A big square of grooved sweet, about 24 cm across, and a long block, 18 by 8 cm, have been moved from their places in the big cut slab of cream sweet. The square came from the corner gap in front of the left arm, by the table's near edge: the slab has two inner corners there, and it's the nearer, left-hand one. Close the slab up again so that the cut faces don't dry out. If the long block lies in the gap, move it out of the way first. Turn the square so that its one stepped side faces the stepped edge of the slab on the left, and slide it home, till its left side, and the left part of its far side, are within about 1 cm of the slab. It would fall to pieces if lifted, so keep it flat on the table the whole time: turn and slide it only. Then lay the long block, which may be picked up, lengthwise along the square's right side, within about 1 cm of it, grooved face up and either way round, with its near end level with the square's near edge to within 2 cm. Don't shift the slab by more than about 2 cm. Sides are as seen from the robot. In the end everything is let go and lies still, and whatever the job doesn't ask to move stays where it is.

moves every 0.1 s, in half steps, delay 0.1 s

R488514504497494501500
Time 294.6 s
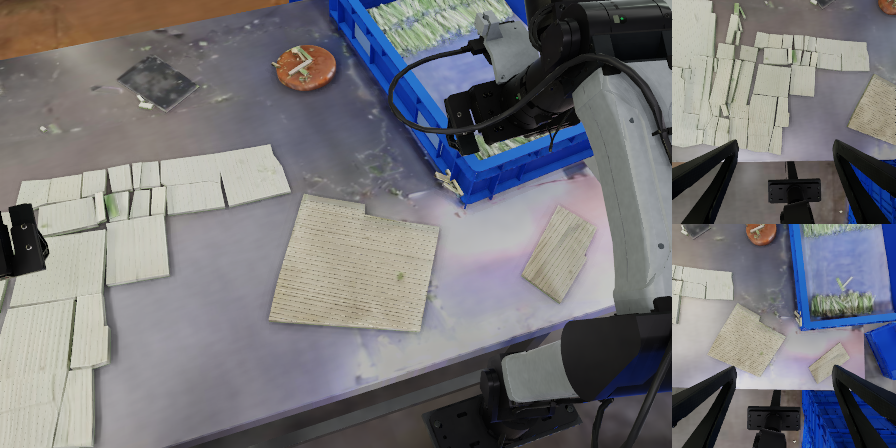C557 R541625367485589543594501533098 L404625320489590543596498529098

R476526508494488500500
R452550518487478499500
R432568525485468500500
R410586531481460499500
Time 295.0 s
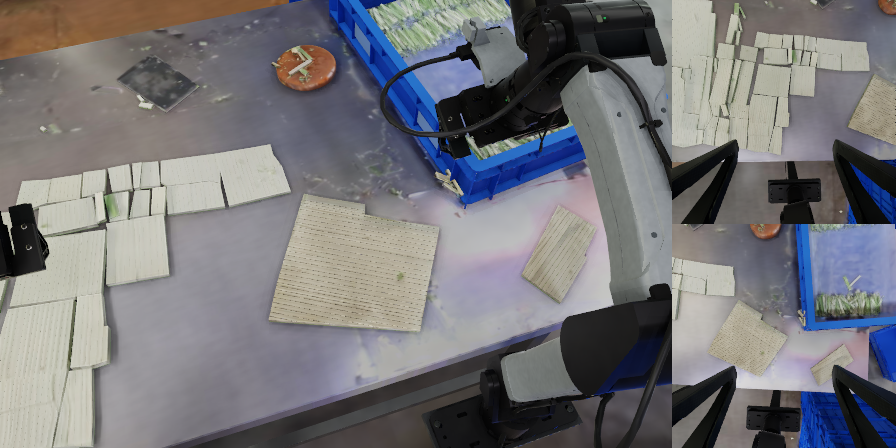C557 R535633369482592534591502542098 L404625320489590543596498529098

R397596537481454499500
R386596539481450499500
R385598541481450499500
R384596538481452499500
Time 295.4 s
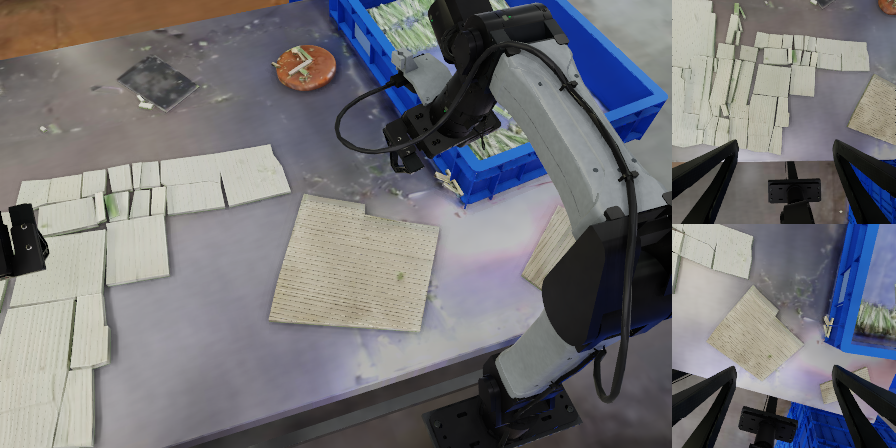C557 R518651376480596517578506562098 L404625320489590543596498529098

R384594538481450499500
R385588541484450498500
R386586539484448498500
R391592532481444495500
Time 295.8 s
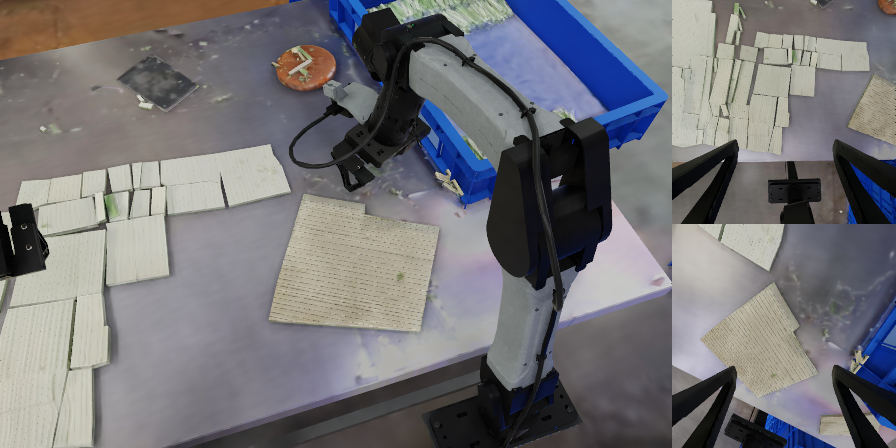C557 R500668384482598502561510579098 L404625320489590543596498529098

R397598526478440491500
R418596513477438487500
R441592496474438483500
R473568481475446482500
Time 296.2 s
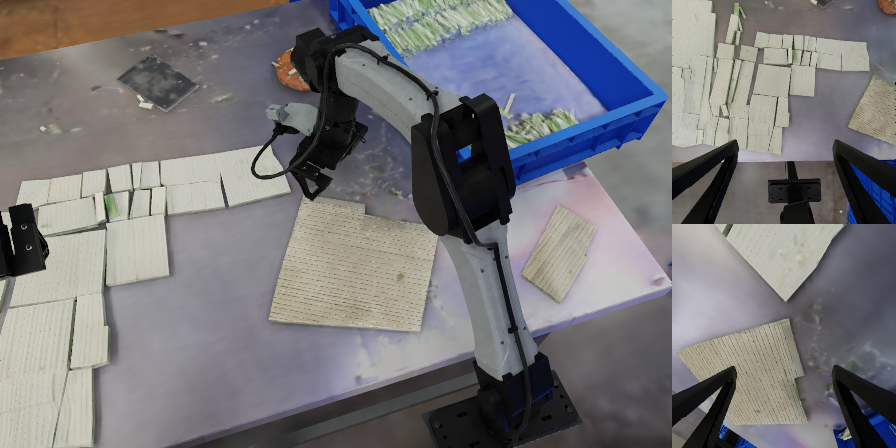C557 R486684391487599492539513591098 L404625320489590543596498529098

R495548474478454480500
R512524470482470485500
R516508470485482488500
R516500470487490490500
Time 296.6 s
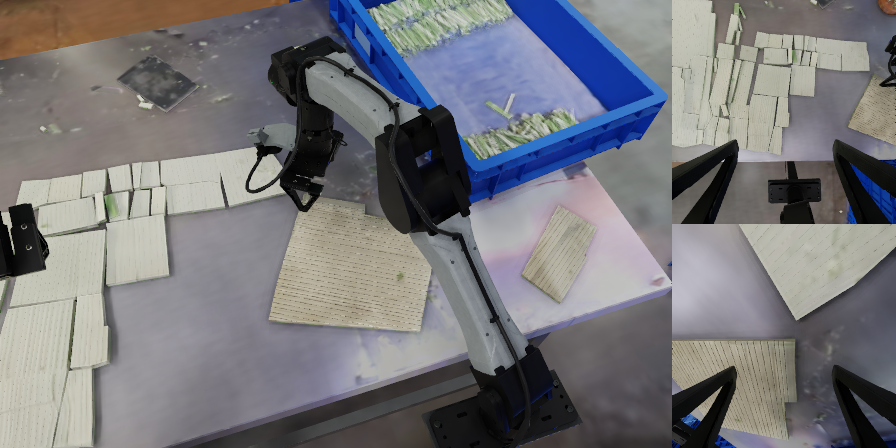C557 R484690391494599485524516596098 L404625320489590543596498529098

R510500474488492493500
R507500477490494494500
R507502477490496494500
R506506479491496494500
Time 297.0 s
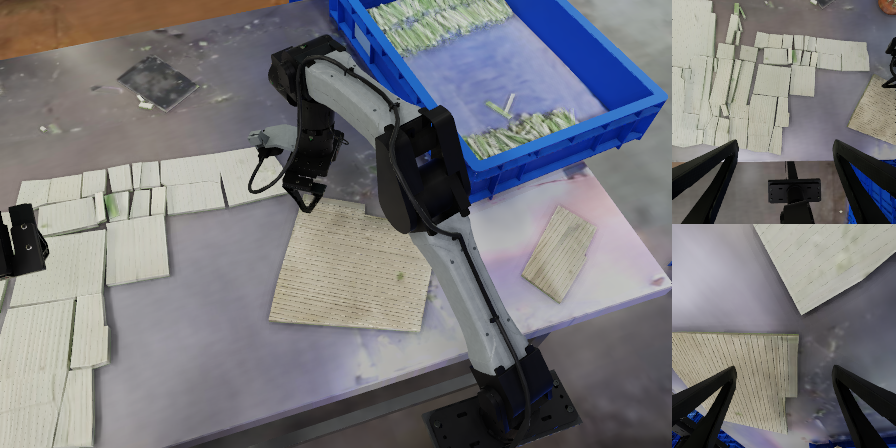C557 R485689389496598483522518596098 L404625320489590543596498529098

R504506484493498497500
R504504491
R502502494
hold
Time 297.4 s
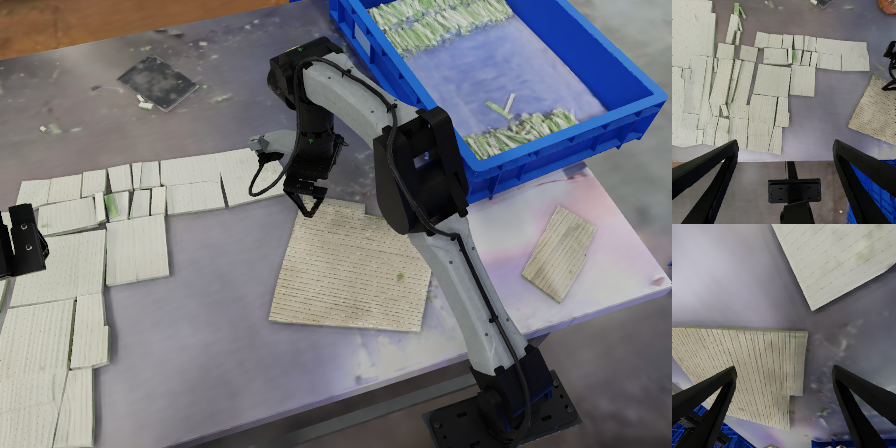C557 R485690388498598481522519596098 L404625320489590543596498529098

hold
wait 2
R499514497
R500522496
R496518499
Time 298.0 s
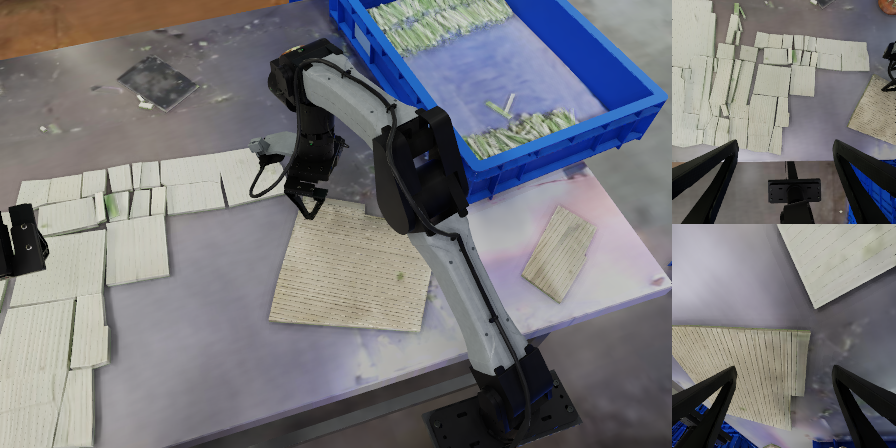C557 R486692386499598478522521595098 L404625320489590543596498529098

R491512505
R487508510507500505500
R489512506505500504500
R488504508507500505500
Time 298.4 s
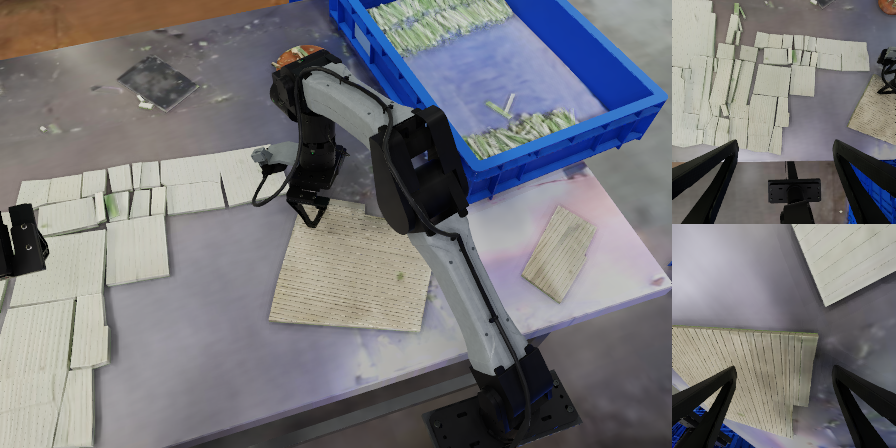C557 R487695386500597478522522595098 L404625320489590543596498529098

R489506506505500504500
R491508507505500504500
R491506507505500504500
R491506507505500504500
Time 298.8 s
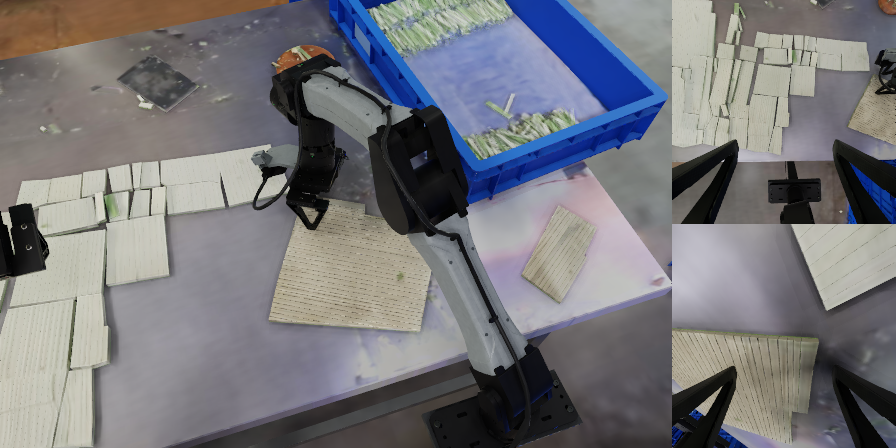C557 R486697386500598478522522595098 L404625320489590543596498529098

R491508507505500504500
R491506507505500504500
R491508505
R491506507
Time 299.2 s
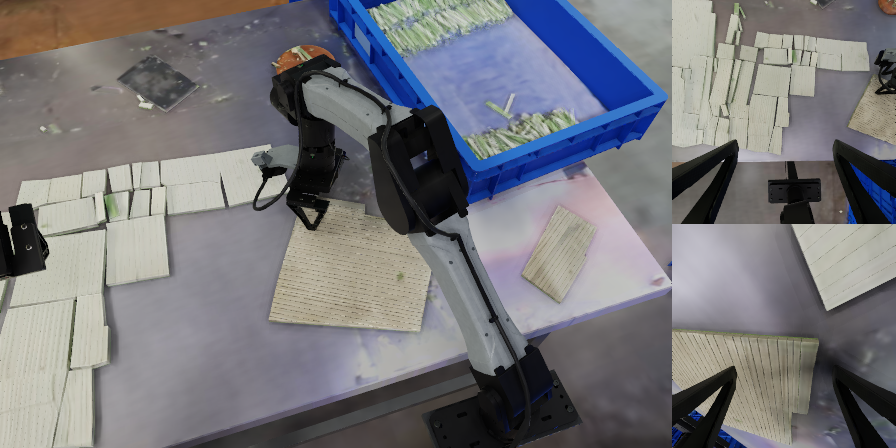C557 R486697386499598478522521595098 L404625320489590543596498529098

R491506507
R491506507
R491506507
R491506507
R491506507
R491502507
R491498507
R489498500
R489498496
R485498483502500505500
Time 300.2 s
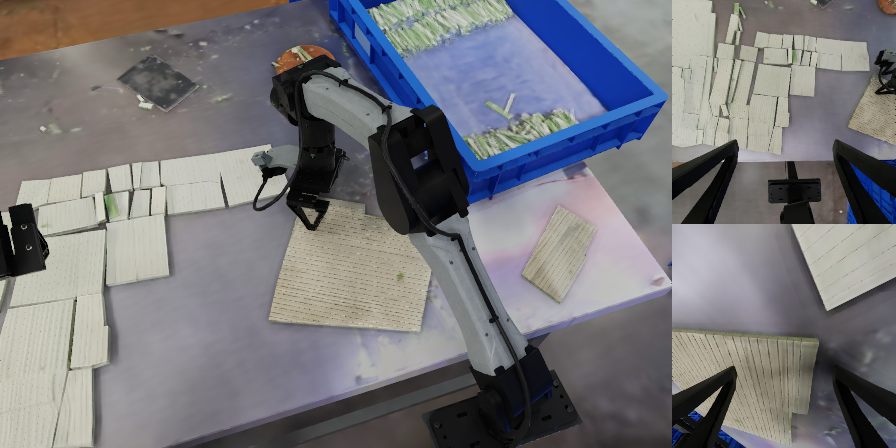C557 R486697386499598479522521595098 L404625320489590543596498529098

R482498474
R476498458499492504500
R469498447497484503500
R465496437497478503500
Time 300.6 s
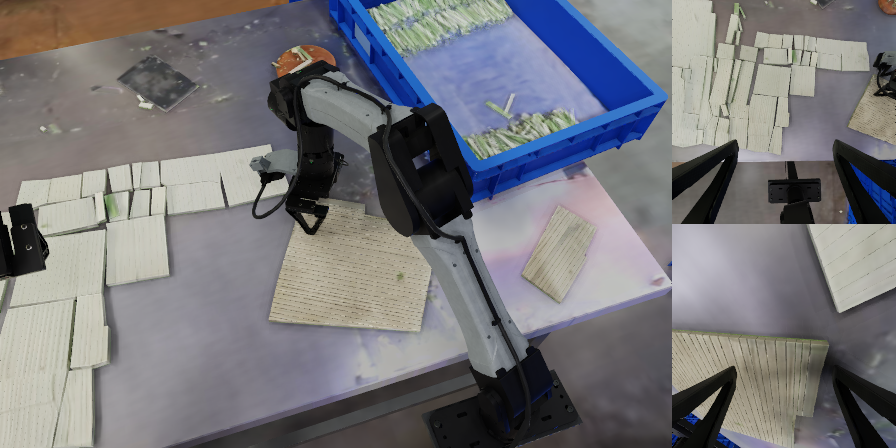C557 R485697381501598481518519597098 L404625320489590543596498529098

R462496432496474505500
R463496425494470504500
R464496422493468506500
R469496421493468506500
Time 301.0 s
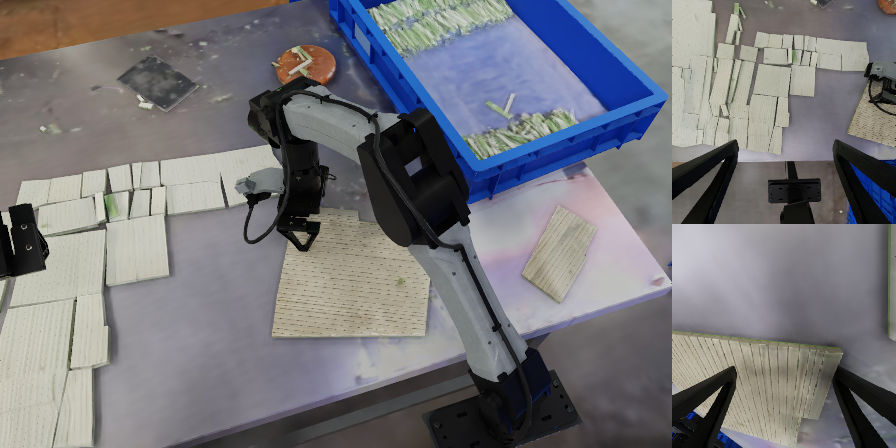C557 R480697372504598481504519598098 L404625320489590543596498529098

R473496421493468506500
R477496427493470506500
R481496433493474506500
R487496441493482506500
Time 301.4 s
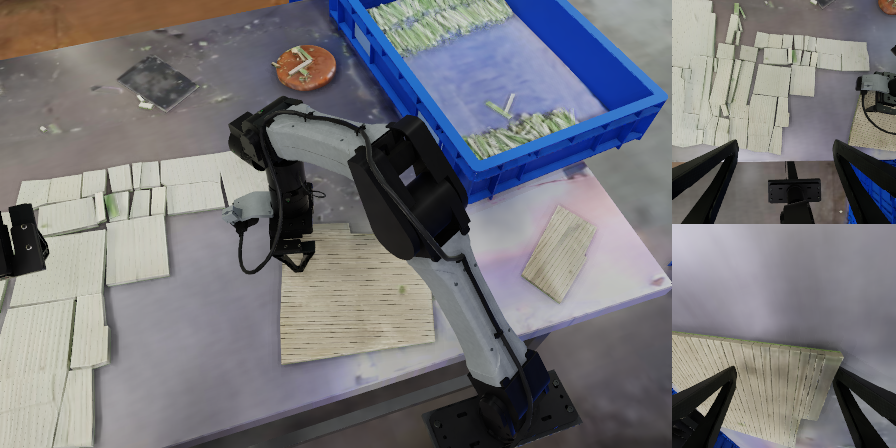C557 R478697364507598482491519598098 L404625320489590543596498529098

R492496450491490505500
R492494471491494505500
R493492491492496503500
R491482501492498503500
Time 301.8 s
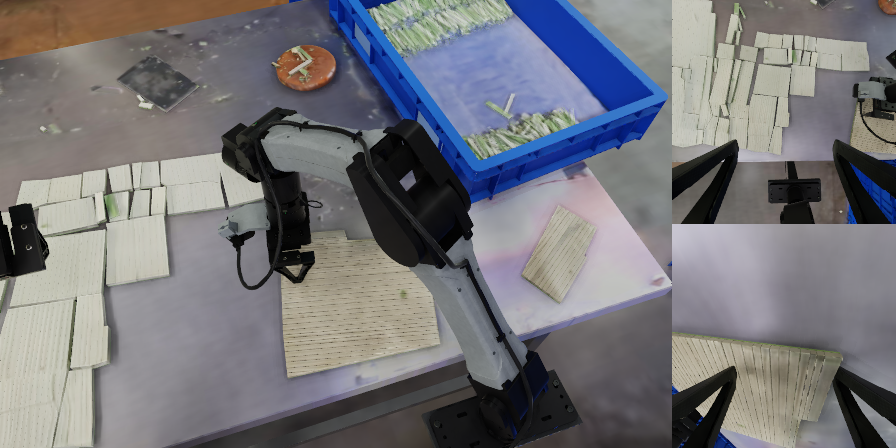C557 R477697361507598482486519597098 L404625320489590543596498529098

R491474507492498503500
R492460510494500504500
R495450507
R499460502
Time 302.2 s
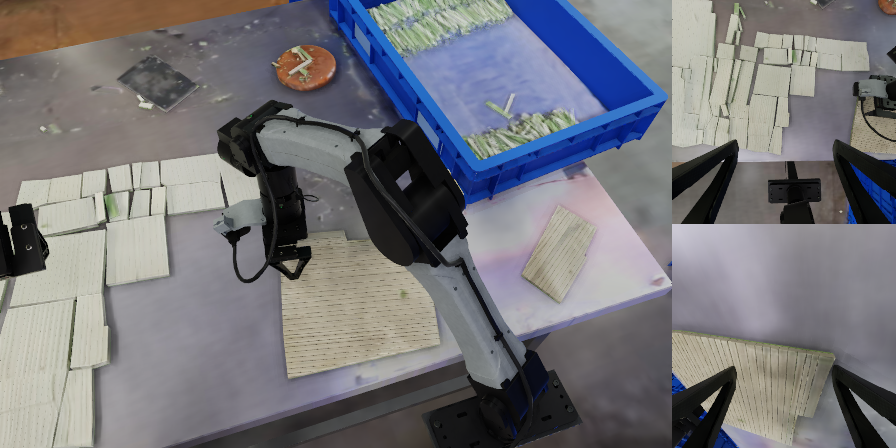C557 R475693362506598480485521597098 L404625320489590543596498529098

R504474501
R504484501
R500486504
R500486506
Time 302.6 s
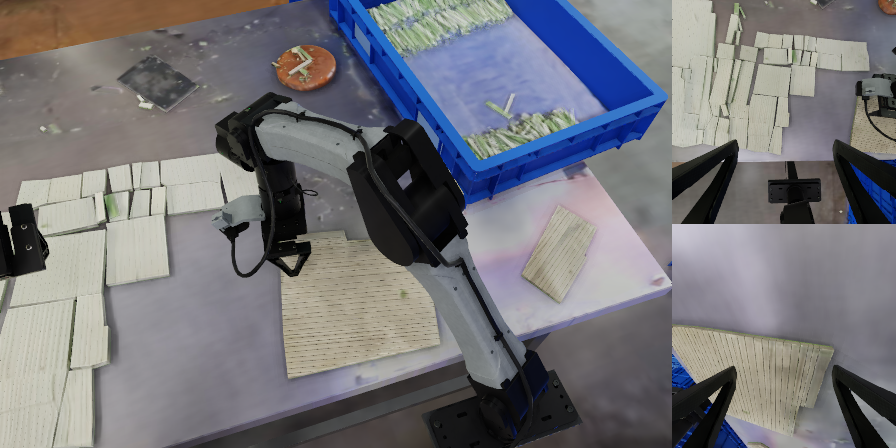C557 R476692361507597478485522596098 L404625320489590543596498529098

R497486507
R497488507
R498490506
R497494501
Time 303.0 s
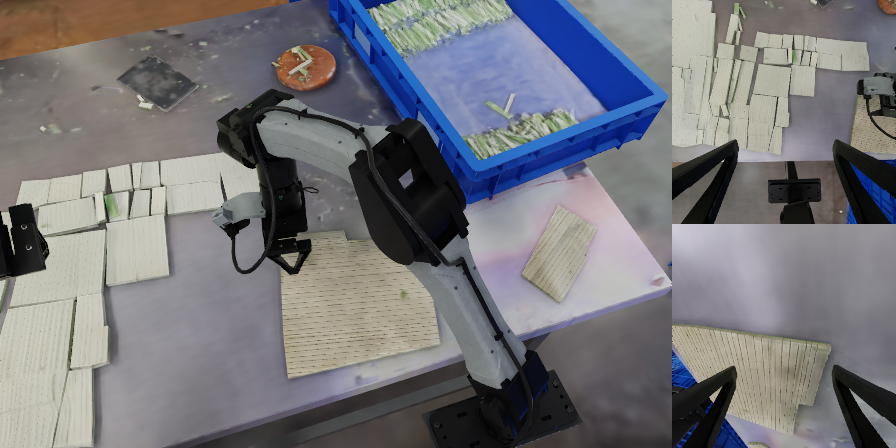C557 R476691362506597478485523596098 L404625320489590543596498529098

R497494501
R497494501
R499494502
hold
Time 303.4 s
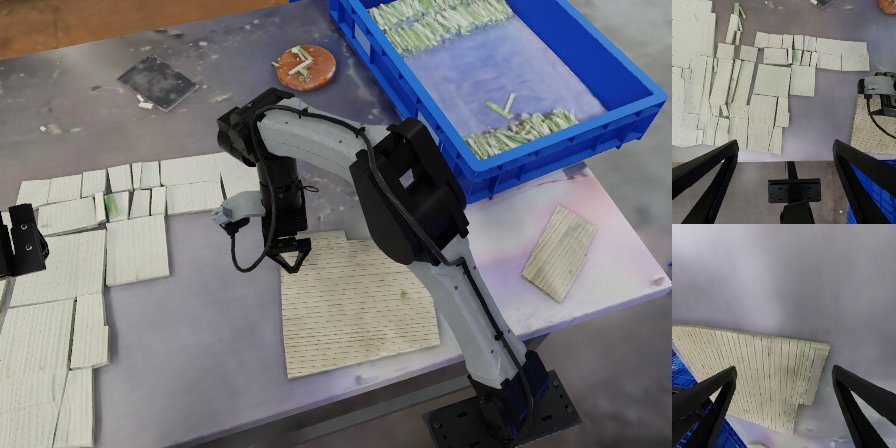C557 R476691362505597478485523596098 L404625320489590543596498529098

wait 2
R502494501502512501500
R504492501502522501500
R518488503502544501500
R531482503502562501500
R560480511504584501500
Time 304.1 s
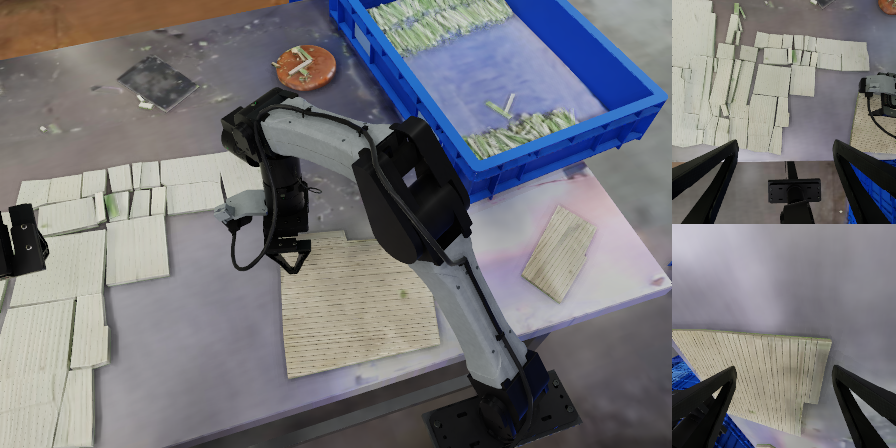C557 R479690361504597476500524597098 L404625320489590543596498529098

R579480518506598502500
R602488525507606503500
R611494530507608503500
R614504532509608504500
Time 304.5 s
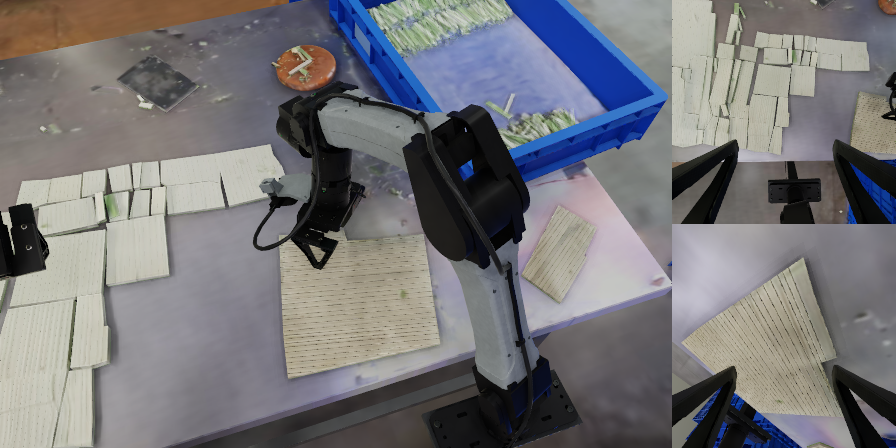C557 R500688363493597477553523582098 L404625320489590543596498529098

R614508534509608504500
R605514533510606502500
R595516533510606502500
R566518530510596502500
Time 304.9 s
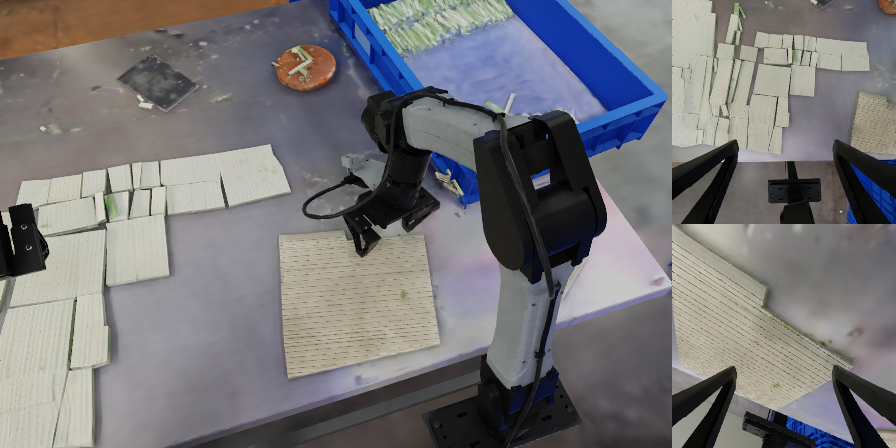C557 R518689365485598484585521548098 L404625320489590543596498529098

R544516526510588502500
R518514524510568502500
R505510521508556501500
R499506519507536503500
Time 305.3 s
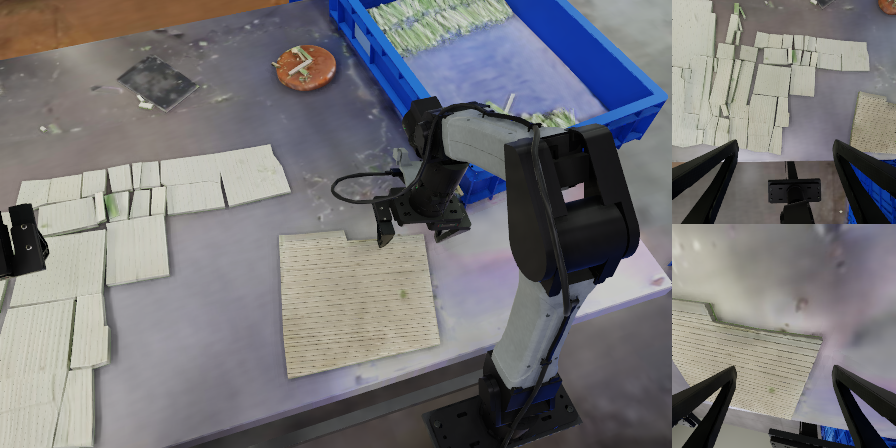C557 R524691366481598492597520514098 L404625320489590543596498529098

R498504516508524501500
R499502513508514501500
R501500509506508500500
R499500508506506500500
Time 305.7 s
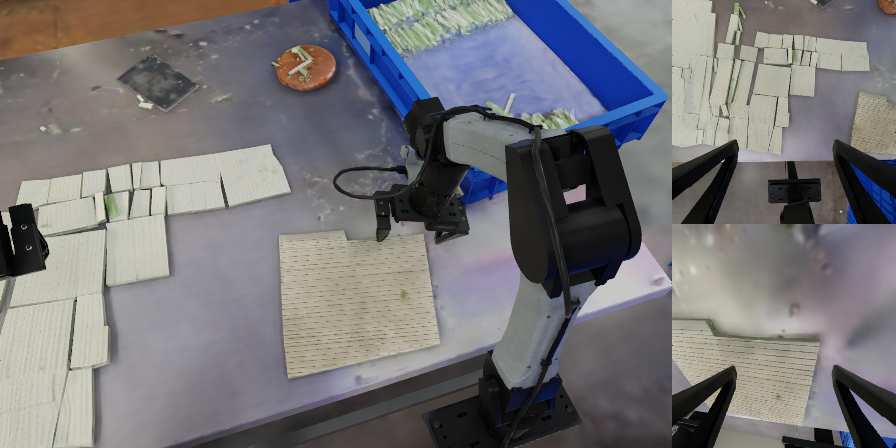C557 R524692368480598494598520506098 L404625320489590543596498529098

R500502506506504500500
R500502506504504500500
R500500504
R500500504
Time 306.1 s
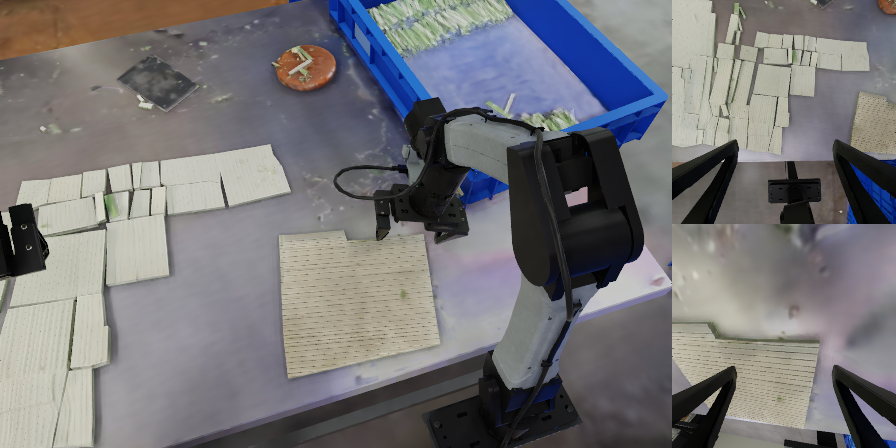C557 R524692368480598496598521505098 L404625320489590543596498529098

hold
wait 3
R505512498
R506522496
R507528494500502500500
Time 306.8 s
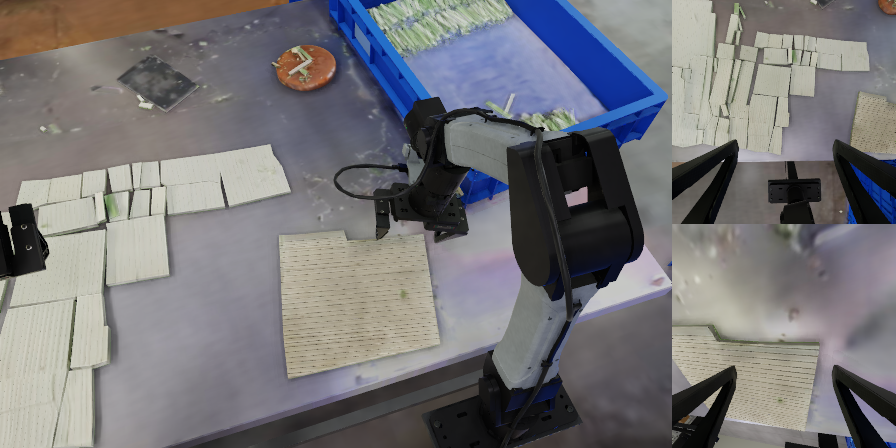C557 R524693368480598497598520504098 L404625320489590543596498529098

R506528496
R504522501
R502518505
R499514504
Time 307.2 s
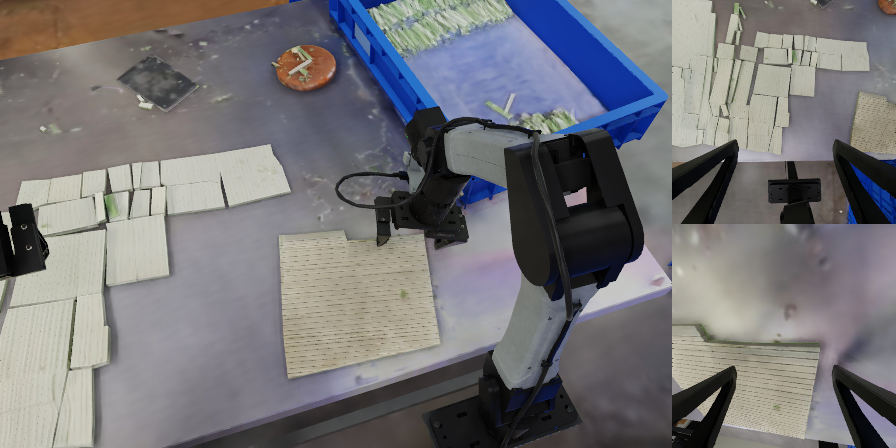C557 R524695368479598498598521504098 L404625320489590543596498529098

R496514500
R486512497
R476512495
R465512497496496499500
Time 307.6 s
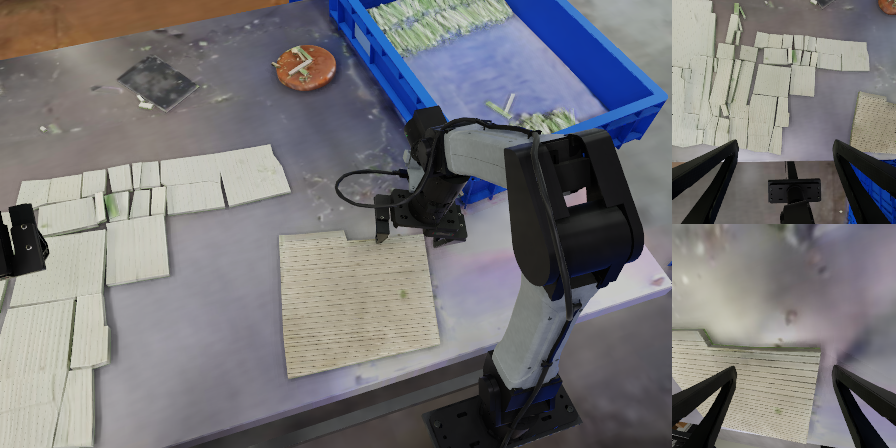C557 R523695368479598499598521503098 L404625320489590543596498529098

R456512502496490499500
R449512510497484497500
R441510518496478499500
R434508515496474499500
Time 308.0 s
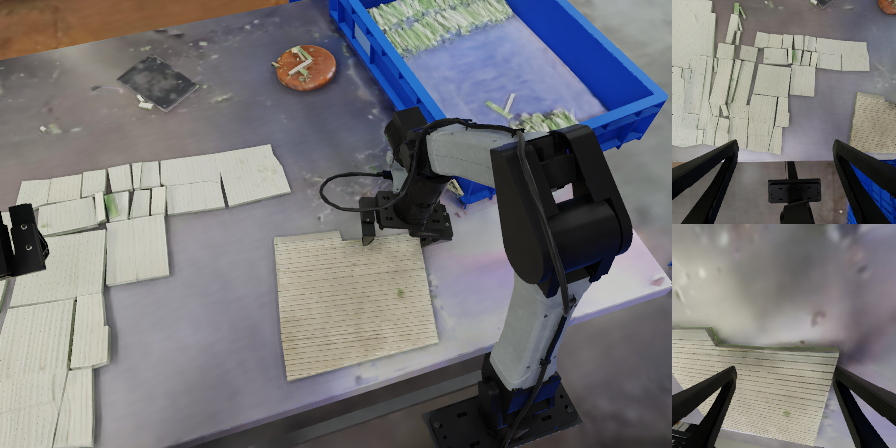C557 R516695369480598498597520510098 L404625320489590543596498529098

R434508511496472500500
R432510503496470500500
R434512500494470500500
R432512497494468500500
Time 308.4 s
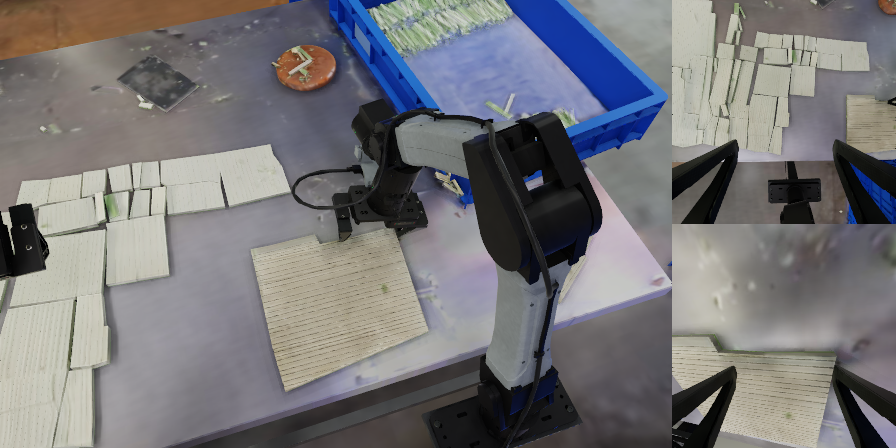C557 R506695371481598497595519523098 L404625320489590543596498529098

R431512495494468500500
R431512490494468500500
R432512488494468500500
R433514485492468499500
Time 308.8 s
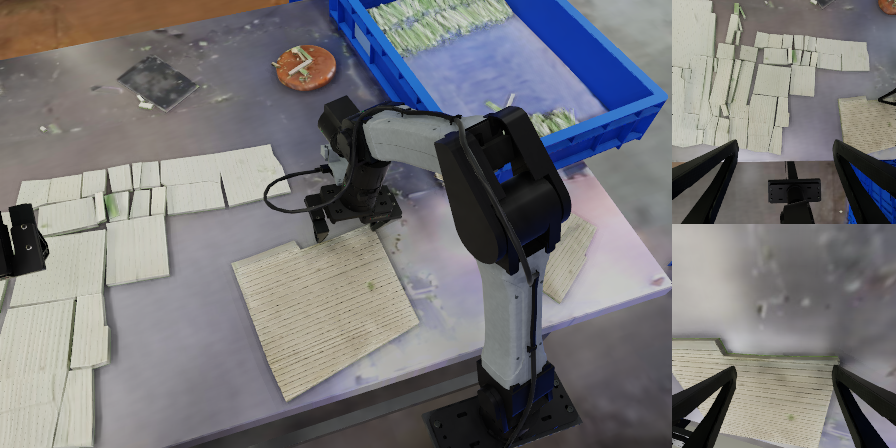C557 R495695372482598495591519537098 L404625320489590543596498529098

R436516482492468499500
R442516479490470498500
R449516478490472498500
R459516480490476498500
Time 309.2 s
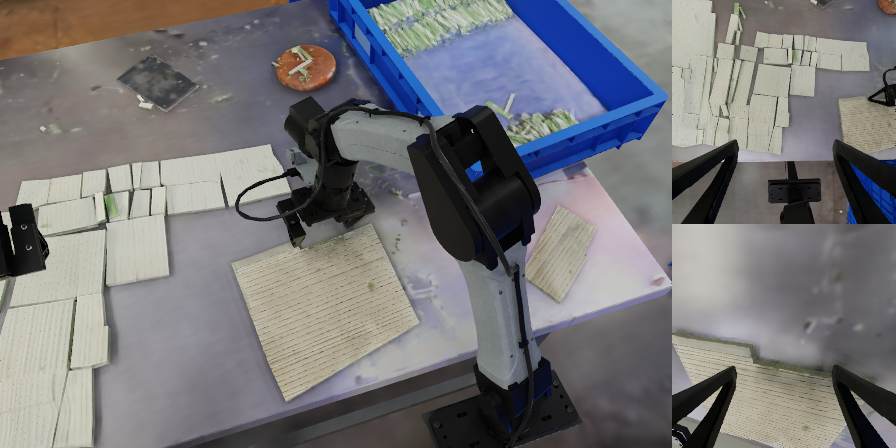C557 R485695371483598492584519550098 L404625320489590543596498529098

R468516479490480498500
R474516479490482498500
R475518482490484498500
R477518482492486499500
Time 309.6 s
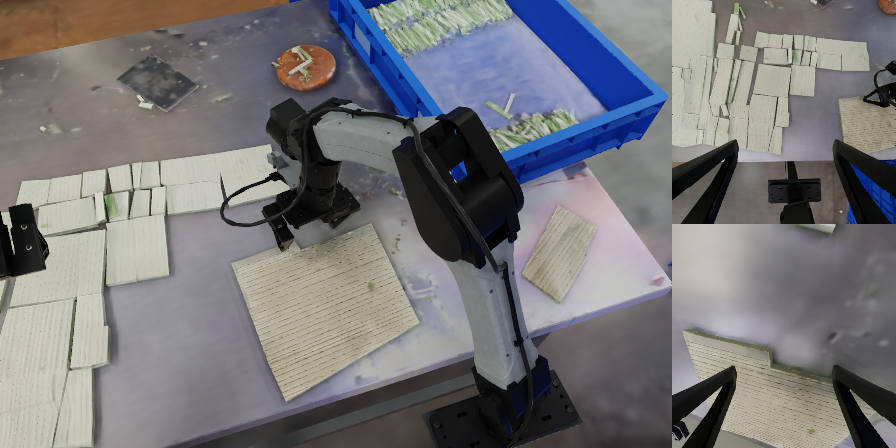C557 R481694370484598491581519555098 L404625320489590543596498529098

R477518482492486499500
R477518482492486499500
R476518484492488499500
R482518486492490499500
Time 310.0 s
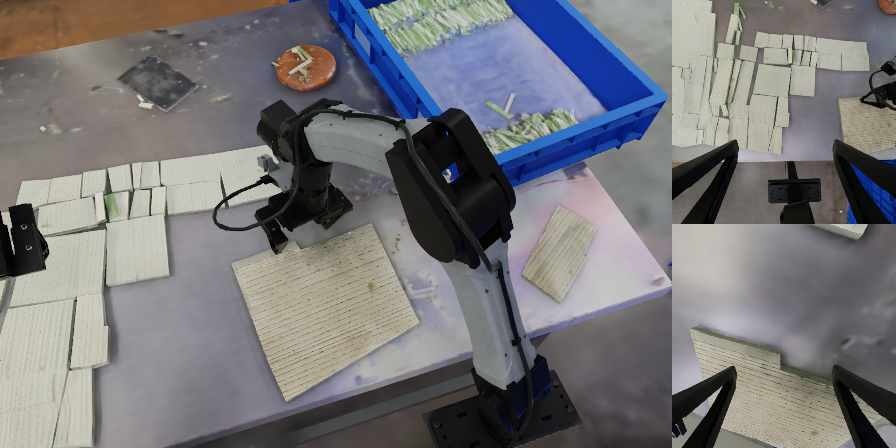C557 R478694369484598490579519559098 L404625320489590543596498529098

R488518487492492499500
R494518489492494499500
R494518489492494499500
R494518489492494499500
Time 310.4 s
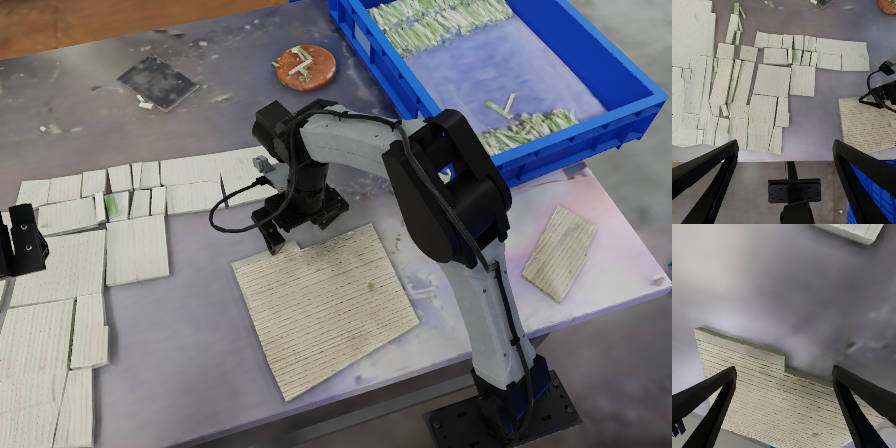C557 R478695369484598490578519560098 L404625320489590543596498529098

R494518489492494499500
R494516489493496497500
R495510491494498498500
R497502497
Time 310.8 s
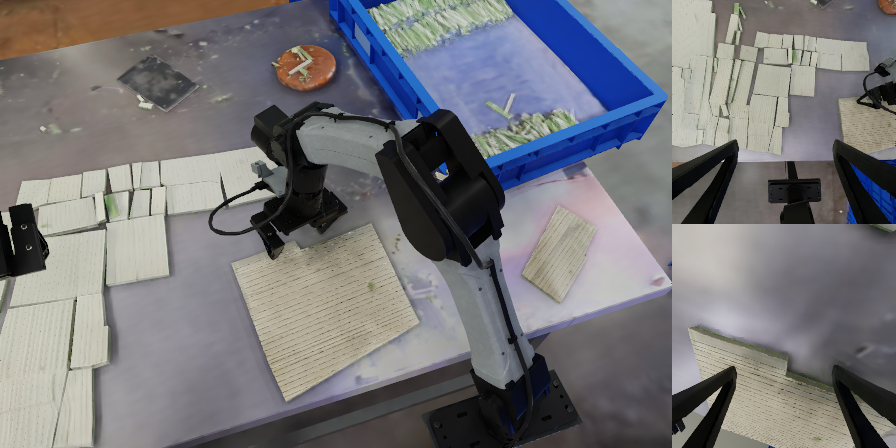C557 R477697367486598486577520561098 L404625320489590543596498529098

hold
hold
hold
hold
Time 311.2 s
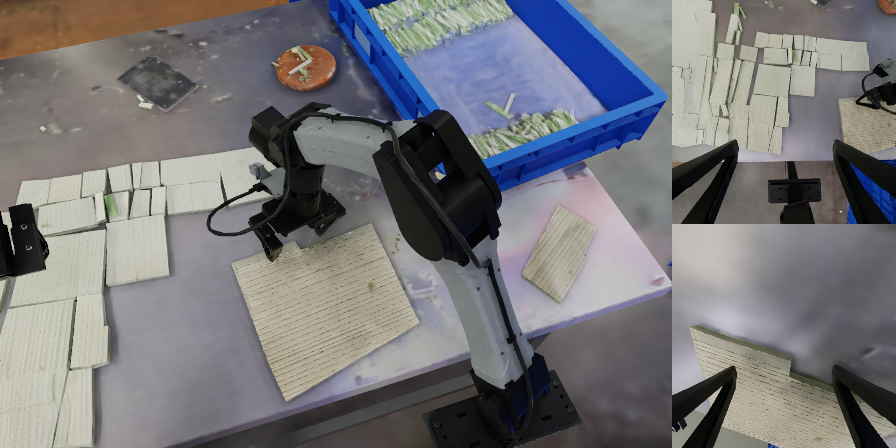C557 R477697367486598485577520561098 L404625320489590543596498529098

R510498508
R518496515
R521488519
R524480520
R519466516
R513458510
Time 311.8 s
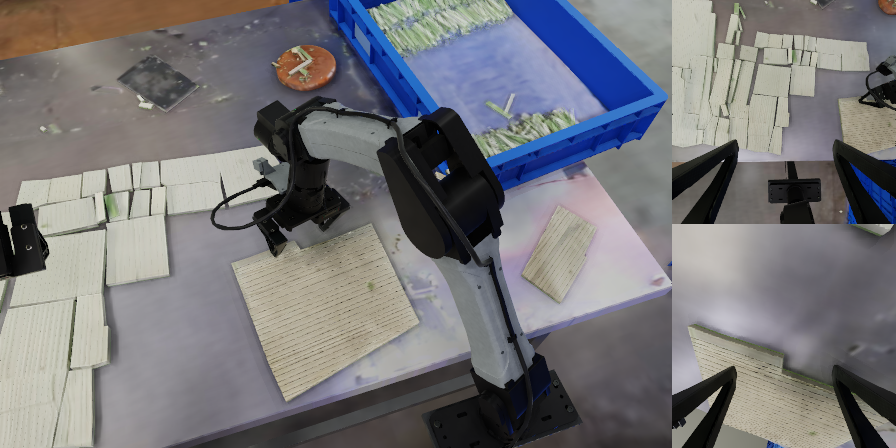C557 R479694369486598485577520561098 L404625320489590543596498529098

R524454505502508501500
R536454501502518501500
R574462499502526501500
R601466499504532501500
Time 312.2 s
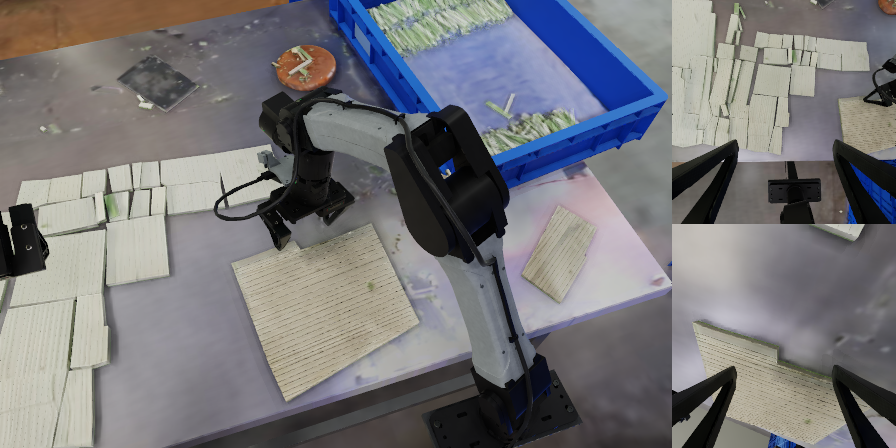C557 R486691369486598484581520556098 L404625320489590543596498529098

R613480501504536501500
R609494508507536505500
R580506510509532506500
R555512509509530504500
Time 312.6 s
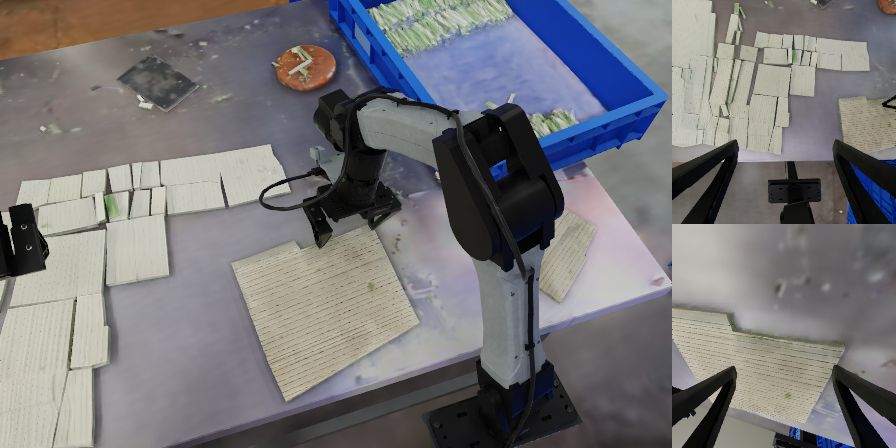C557 R502692368485598485589520542098 L404625320489590543596498529098

R522502511511520504500
R506492511511512504500
R499486513511508504500
R501484509509506504500
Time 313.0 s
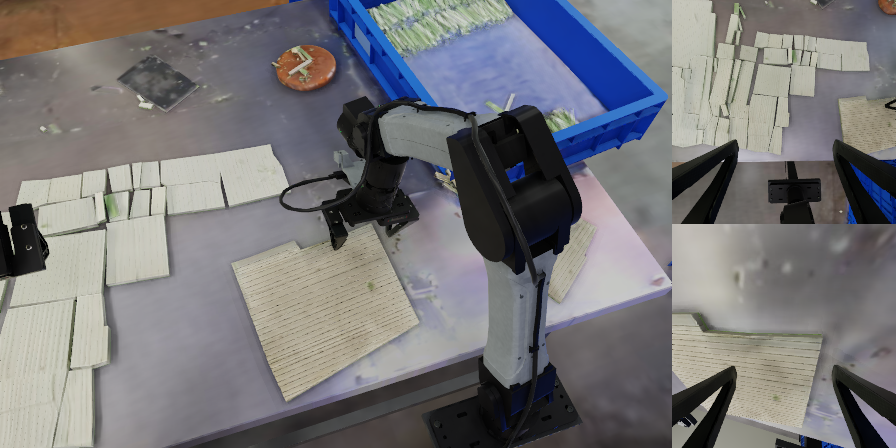C557 R505694369483598487591520536098 L404625320489590543596498529098

R502484505507506503500
R503484503507506503500
R503486503506504502500
R503492503
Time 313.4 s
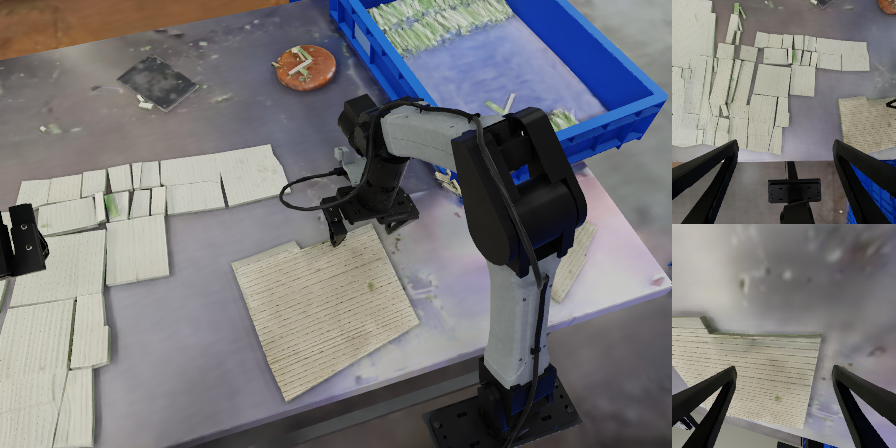C557 R505692369482598491591520535098 L404625320489590543596498529098

R504500501
R504504500
R504504500
R502502501
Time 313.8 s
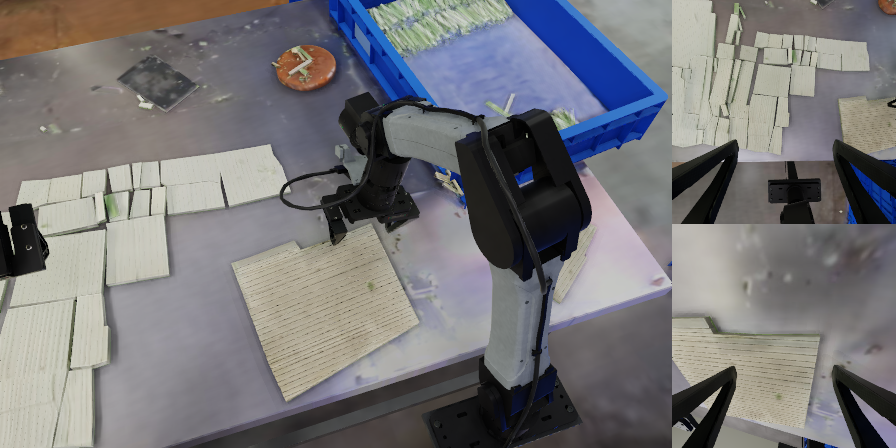C557 R505692369482598491591520535098 L404625320489590543596498529098

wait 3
R500510500
R500516500
R501522498
R501520498
R501522498
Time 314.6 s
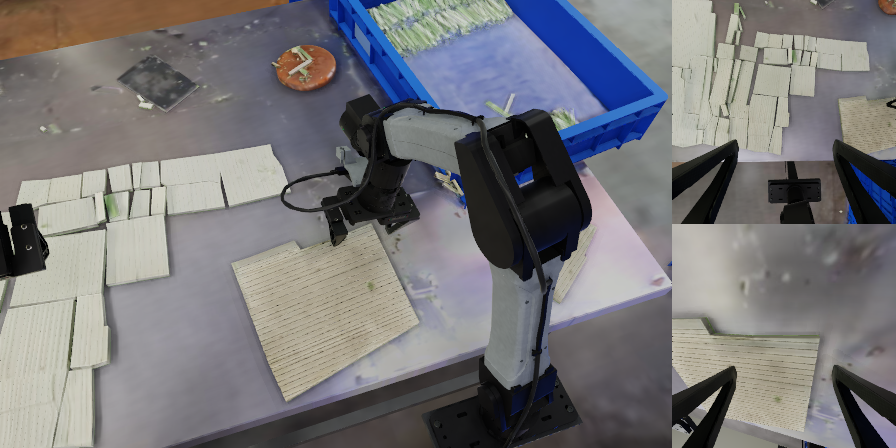C557 R505693369481598491591521535098 L404625320489590543596498529098

R500524500
R501526498
R501526496
R501528496
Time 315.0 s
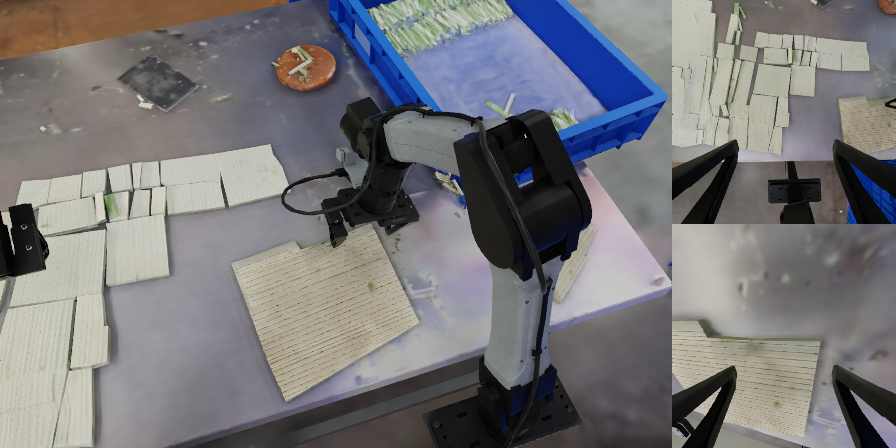C557 R505694370481598493591521535098 L404625320489590543596498529098

R501526496
R501522496
R502522494495502496500
R502522494495502496500
